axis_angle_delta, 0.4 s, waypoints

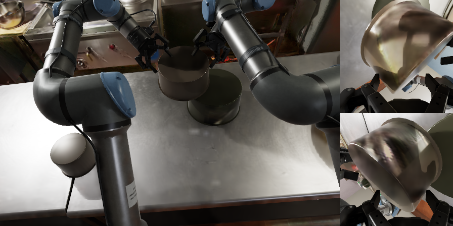R 677 -27 271, -51 57 -64, -2 -75 -66, 88. L 664 120 274, -44 -67 -60, 22 -73 65, 88. Camera -18 -7 827, 61 12 -78, 7 -99 -10

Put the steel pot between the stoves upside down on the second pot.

right position: -0.1 -0.3 0.3; rotation: 0.97 0.22 -0.01 0.4
left position: 0.2 -1.2 0.1; rotation: -0.67 0.45 -0.59 1.0
